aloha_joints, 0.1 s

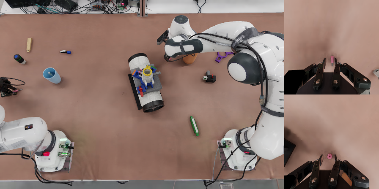R joints 32 40 -2 -100 3 141 -19, 569 -179 24, 0 1 -100, 76 -65 -1, 43. L joints 14 20 28 -140 -38 152 -36, 326 844 25, 4 -11 -99, 93 37 0, 32. Camera -87 14 1038, 35 0 -94, -1 -100 0
[0.244, 0.346, 0.482, -2.449, -0.660, 2.647, -0.631, 0.38, 0.561, 0.697, -0.028, -1.737, 0.049, 2.461, -0.338, 0.51]

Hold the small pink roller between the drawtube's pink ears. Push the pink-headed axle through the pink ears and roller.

[0.259, 0.378, 0.467, -2.420, -0.676, 2.644, -0.618, 0.38, 0.572, 0.714, -0.040, -1.730, 0.046, 2.470, -0.312, 0.50]
